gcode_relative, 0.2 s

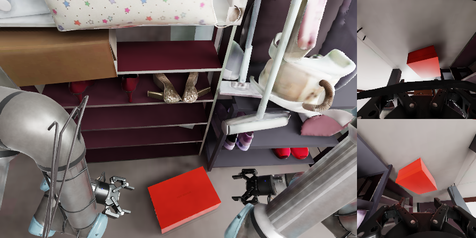R 337 -304 259, 20 77 -60, -96 28 5, 87. L 324 121 257, -11 -76 -64, 99 -12 -3, 87. Camera 76 0 1121, 59 -10 -80, -11 -99 5

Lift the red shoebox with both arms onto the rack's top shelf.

T1 G91 G1 X-0.4 Y3.5 Z-35.7 A0.8 B-0.8 C3.5 S87.5
T2 G91 G1 X-34.5 Y-20.8 Z-35.5 A-0.5 B-0.6 C-2.4 S87.6
